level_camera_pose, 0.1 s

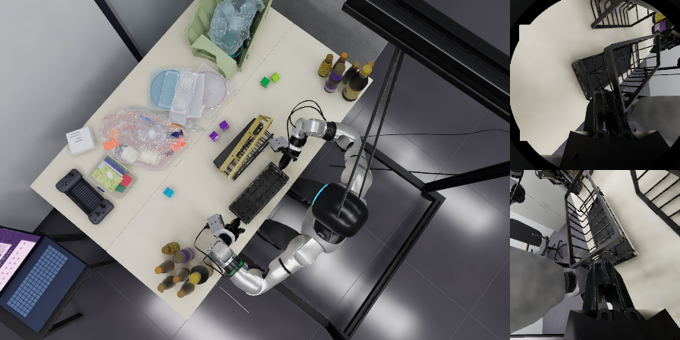R 90 1325 221, -44 52 -73, -39 62 68, 0. L -69 1331 31, 36 69 63, 69 -65 31, 0. Camera 1410, 0 99 16, 100 0 0
R522831305456552427461562568000 L483833258536569563569435531000

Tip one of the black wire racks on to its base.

R522830305456552427460561568000 L483832258537568564569434530000
